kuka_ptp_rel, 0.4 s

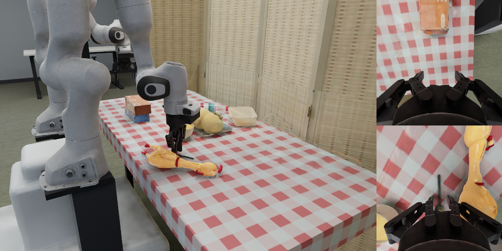R joints 27 4 -29 -168 18 172 -10, 326 -286 32, 1 1 -100, -81 -59 -1, 36. L joints 19 -4 13 -144 2 139 84, 388 490 172, -1 0 -100, -99 15 1, 85. Camera -124 -1156 501, 47 81 -35, 87 -50 -1

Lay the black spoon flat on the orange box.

R: PTP_REL {A1 -2.60, A2 0.73, A3 2.89, A4 0.31, A5 1.87, A6 0.56, A7 -1.46}
R: GRIP(35.9)
L: GRIP(84.6)
